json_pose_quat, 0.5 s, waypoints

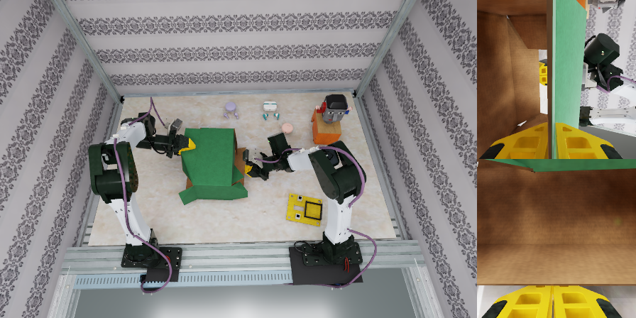R 319 -25 27, 4 83 -56, 100 -6 -2, 0. L 360 174 150, 4 -94 -34, -2 -34 94, 2. Camera -151 2 956, 49 0 -87, -2 -100 -1
{"right": {"position": [0.319, -0.025, 0.027], "rotation": [0.329, -0.646, -0.601, -0.336], "gripper": 0.000}, "left": {"position": [0.360, 0.174, 0.150], "rotation": [0.575, 0.818, 0.001, 0.022], "gripper": 0.002}}

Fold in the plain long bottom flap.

{"right": {"position": [0.325, 0.014, 0.049], "rotation": [0.330, -0.646, -0.599, -0.340]}, "left": {"rotation": [0.575, 0.818, 0.001, 0.023], "gripper": 0.000}}
